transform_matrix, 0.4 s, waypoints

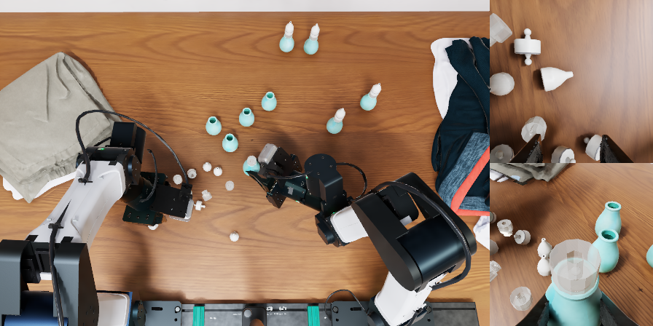R 308 5 68, 49 79 -37, 85 -52 -1, 27. L 215 193 61, -8 -26 -96, -98 18 3, 38. Camera 24 30 908, 33 -1 -94, 0 -100 1
right matrix: 0.196 0.852 0.486 0.308 0.308 -0.524 0.794 0.005 0.931 -0.006 -0.365 0.068; gripper: 0.027
left matrix: -0.163 -0.983 -0.082 0.215 -0.948 0.179 -0.264 0.193 0.274 0.035 -0.961 0.061; gripper: 0.038

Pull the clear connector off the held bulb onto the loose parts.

right matrix: 0.196 0.852 0.486 0.308 0.309 -0.524 0.794 0.005 0.931 -0.006 -0.365 0.068; gripper: 0.016
left matrix: -0.164 -0.982 -0.090 0.265 -0.834 0.187 -0.519 0.140 0.527 -0.010 -0.850 0.096; gripper: 0.039
